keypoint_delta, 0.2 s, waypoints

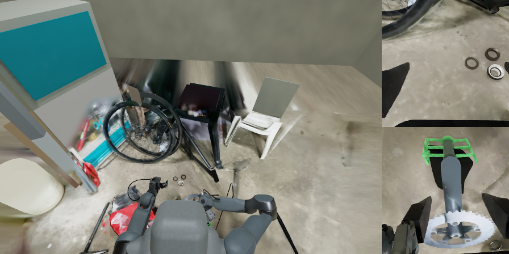R 127 1401 377, 0 100 0, -89 0 -45, 61. L -210 1320 630, 16 59 79, 98 0 -19, 101. Camera 1555, 2 73 68, 100 -3 0

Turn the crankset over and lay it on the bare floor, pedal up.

R501532498497500497505500501
